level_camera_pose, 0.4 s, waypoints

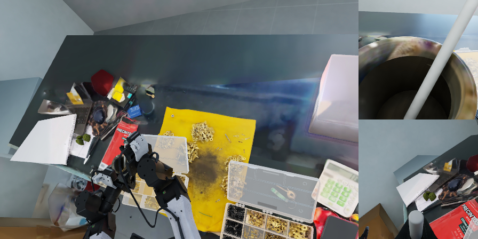R -427 586 177, -86 -2 50, 42 54 73, 5. L -480 698 142, 31 26 91, 95 -1 -32, 71. Camera 875, -33 87 38, 94 35 0
R393646294414498550542554573005 L380675285531526591595499468071

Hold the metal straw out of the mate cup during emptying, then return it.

R392647293414494551541551576000 L380675286531526592595499469030
